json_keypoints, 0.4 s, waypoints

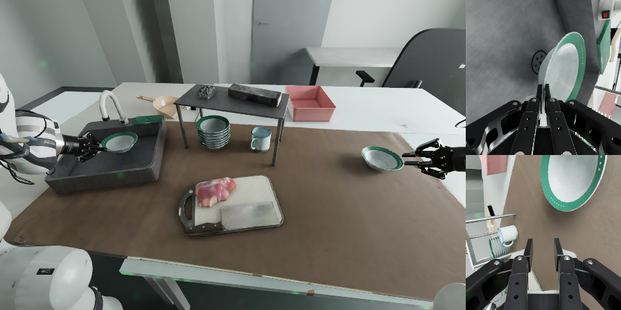R 517 -532 145, 59 58 -57, -39 -41 -82, 29. L 540 667 84, 68 -31 -66, 59 -29 75, 6. Camera -73 3 623, 75 11 -65, 12 -99 -2
{"right": {"points": [446.6, -601.8, 213.2, 526.6, -522.0, 165.7, 507.4, -542.3, 125.0]}, "left": {"points": [457.6, 704.2, 163.0, 547.3, 663.0, 93.4, 531.8, 670.7, 73.9]}}

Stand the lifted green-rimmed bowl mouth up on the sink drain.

{"right": {"points": [480.4, -696.9, 158.5, 561.0, -620.9, 106.0, 539.2, -641.5, 66.4]}, "left": {"points": [465.4, 720.1, 133.6, 552.7, 679.8, 61.3, 540.6, 685.2, 46.3]}}
